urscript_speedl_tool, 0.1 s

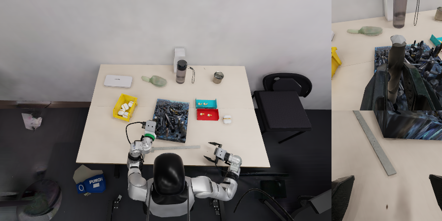R 246 1025 252, -82 35 44, 39 -22 90, 82. L -64 869 376, 24 28 93, 97 2 -26, 16. Camera 1076, -1 89 45, 100 1 0

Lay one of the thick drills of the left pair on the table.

speedl(in_tool([0.000, 0.000, 0.000, 0.00, 0.00, 0.00]), a=5) # right
rq_move(0) # right
speedl(in_tool([0.098, -0.028, -0.036, -0.53, -0.01, 0.25]), a=5) # left
rq_move(255) # left
